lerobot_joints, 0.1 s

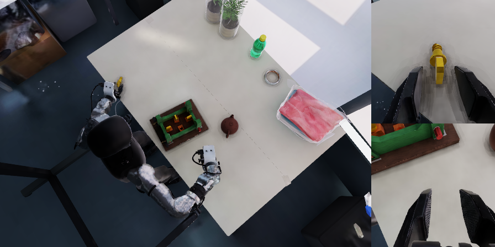R joints -63 -95 79 -4 64 12 46, 277 -205 101, 32 56 -76, 86 -51 -1, 33. L joints 35 11 31 -22 -32 17 4, 151 373 17, 74 55 -39, 60 -80 1, 38. Camera 107 -282 1257, 15 21 -97, 79 -61 -1
{"right_j1.pos": -62.9, "right_j2.pos": -94.7, "right_j3.pos": 78.9, "right_j4.pos": -4.1, "right_j5.pos": 63.8, "right_j6.pos": 12.4, "right_j7.pos": 45.6, "right_grip.pos": 40, "left_j1.pos": 35.3, "left_j2.pos": 10.7, "left_j3.pos": 31.2, "left_j4.pos": -22.2, "left_j5.pos": -31.6, "left_j6.pos": 16.5, "left_j7.pos": 3.6, "left_grip.pos": 47}

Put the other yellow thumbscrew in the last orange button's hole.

{"right_j1.pos": -62.9, "right_j2.pos": -94.7, "right_j3.pos": 78.9, "right_j4.pos": -4.1, "right_j5.pos": 63.8, "right_j6.pos": 12.4, "right_j7.pos": 45.6, "right_grip.pos": 40, "left_j1.pos": 35.2, "left_j2.pos": 10.5, "left_j3.pos": 31.4, "left_j4.pos": -22.0, "left_j5.pos": -31.9, "left_j6.pos": 16.3, "left_j7.pos": 3.3, "left_grip.pos": 0}
